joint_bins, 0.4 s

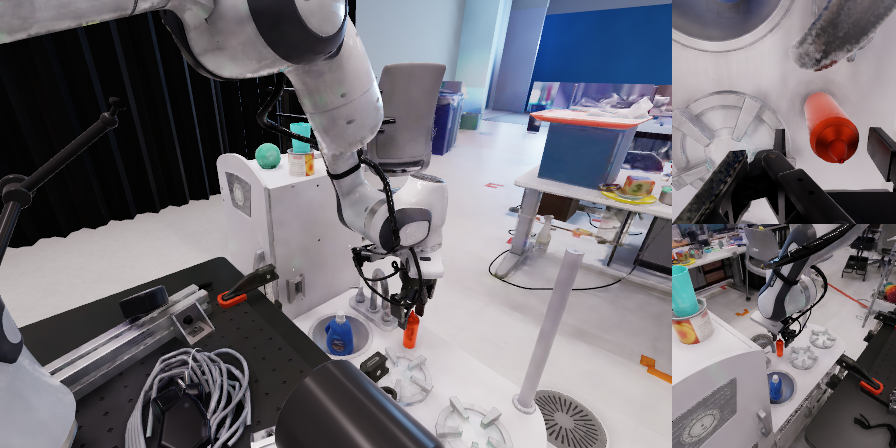R joints 14 74 -9 -81 19 154 79, 649 58 84, 0 0 -100, 100 9 0, 62. Camera 135 -319 619, 55 72 -43, 79 -61 0

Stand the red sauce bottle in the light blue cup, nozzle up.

128 128 128 128 127 128 127 64
